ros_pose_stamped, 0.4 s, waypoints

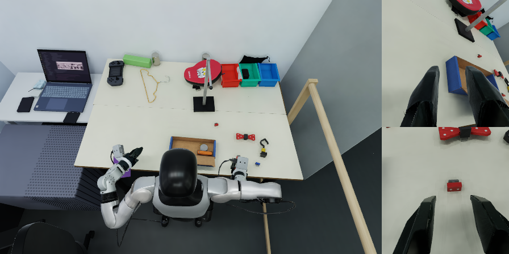R 195 -274 51, 83 -15 -54, -17 -98 0, 36. L 213 219 142, 85 -42 -33, -11 -74 67, 26. Camera -186 -34 1072, 49 1 -87, 3 -100 1
right_pose: {position: {x: 0.1954, y: -0.2739, z: 0.0507}, orientation: {x: 0.873, y: -0.075, z: 0.480, w: 0.043}}
right_gripper: {position: 0.0359}
left_pose: {position: {x: 0.2128, y: 0.2185, z: 0.1423}, orientation: {x: 0.804, y: 0.130, z: 0.472, w: 0.338}}
left_gripper: {position: 0.0257}

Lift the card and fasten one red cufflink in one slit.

right_pose: {position: {x: 0.1957, y: -0.2739, z: 0.0508}, orientation: {x: 0.873, y: -0.077, z: 0.480, w: 0.044}}
right_gripper: {position: 0.0356}
left_pose: {position: {x: 0.1510, y: 0.2638, z: 0.1143}, orientation: {x: 0.661, y: 0.341, z: 0.529, w: 0.408}}
left_gripper: {position: 0.0250}
